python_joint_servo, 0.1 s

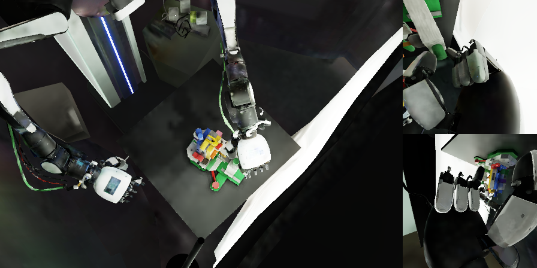R joints -61 -32 60 -6 40 -15, 400 -299 126, -6 79 -61, -100 -8 -1, 55, tips 35 114 71, 39 35 78, 22 74 5, 36 74 -9, 47 74 -25. L joints 6 -100 111 21 21 32, 611 -35 140, -18 -67 -72, 98 -18 -9, 19, tips 42 -94 75, 42 -46 76, 28 -73 16, 41 -70 3, 56 -67 -11. Camera 691 -271 1244, -19 19 -96, 70 71 0
right.servo_j([-1.060, -0.562, 1.051, -0.100, 0.695, -0.267])
right.gripper.move(0.055)
right.move_thumb(0.035, 0.114, 0.071)
right.move_index(0.039, 0.035, 0.078)
right.move_middle(0.022, 0.074, 0.005)
right.move_ring(0.036, 0.074, -0.009)
right.move_little(0.047, 0.074, -0.025)
left.servo_j([0.104, -1.749, 1.937, 0.359, 0.364, 0.554])
left.gripper.move(0.019)
left.move_thumb(0.042, -0.094, 0.075)
left.move_index(0.042, -0.046, 0.076)
left.move_middle(0.028, -0.073, 0.016)
left.move_ring(0.041, -0.070, 0.003)
left.move_little(0.056, -0.067, -0.011)

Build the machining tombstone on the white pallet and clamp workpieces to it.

right.gripper.move(0.060)
right.move_index(0.039, 0.036, 0.078)
left.servo_j([0.106, -1.726, 1.899, 0.298, 0.355, 0.624])
left.gripper.move(0.000)
